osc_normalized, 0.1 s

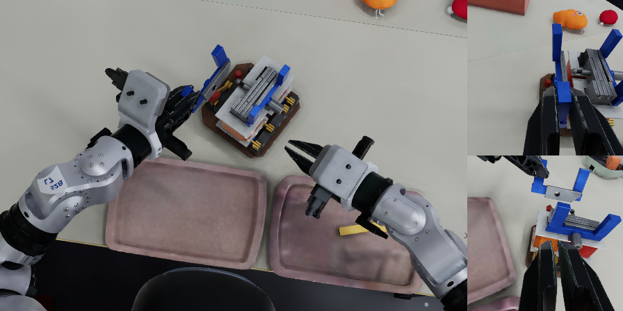R 299 -64 140, 46 82 -33, 89 -40 23, 5. L 356 78 129, 79 -49 -37, -46 -87 18, 9. Camera 84 -18 916, 24 3 -97, 14 -99 0

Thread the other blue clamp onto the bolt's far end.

[0.021, -0.011, -0.017, 0.013, 0.023, -0.011, 1.00, 0.042, -0.031, -0.030, 0.063, 0.000, -0.017, 1.00]
